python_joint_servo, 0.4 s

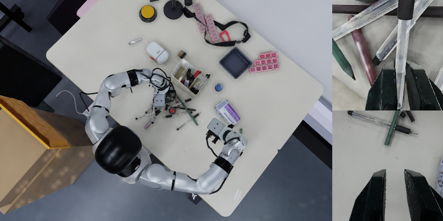R joints -76 -76 69 28 36 -3 86, 295 -208 133, -4 53 -85, 100 7 -1, 16. L joints -68 37 -65 31 10 -30 -63, 302 36 16, -5 -39 -92, -53 79 -31, 9. Camera 138 -98 1328, 8 8 -99, 63 -77 -1
right.servo_j([-1.326, -1.319, 1.199, 0.483, 0.635, -0.045, 1.495])
right.gripper.move(0.016)
left.servo_j([-1.195, 0.644, -1.139, 0.540, 0.166, -0.525, -1.097])
left.gripper.move(0.009)

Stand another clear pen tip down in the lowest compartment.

left.servo_j([-1.214, 0.752, -1.098, 0.285, 0.080, -0.364, -1.211])
left.gripper.move(0.000)
